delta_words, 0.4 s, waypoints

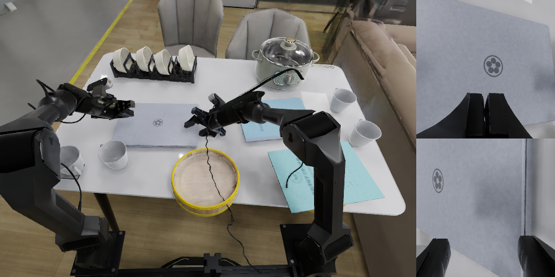R -36 637 526, -73 66 21, 67 74 0, 53. L -263 561 527, 38 78 51, 91 -41 -6, 0. Camera 695, 1 80 60, 100 -2 0

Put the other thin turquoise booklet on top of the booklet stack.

R right 18 down 17 near 4 tipnear 2 ccw 1 tipright 1 close 1 L right 0 cw 1
